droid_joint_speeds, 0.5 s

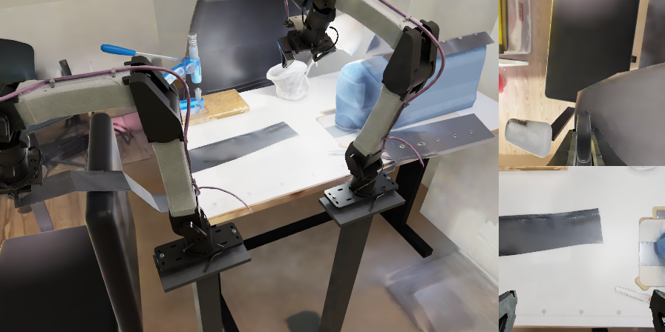R joints 15 76 90 -80 6 14, 276 -175 297, 43 0 -90, -1 -100 -1, 90. L joints 76 94 88 -69 16 78, 134 558 217, 34 19 -92, -4 -98 -21, 9. Camera -612 381 802, 69 -32 -65, -41 -91 0

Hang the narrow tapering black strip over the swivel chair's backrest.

[0.00, 0.00, 0.00, 0.00, 0.00, 0.00, 0.00, 0.04, 0.62, 0.39, -0.11, 0.06, 0.16, 1.00]
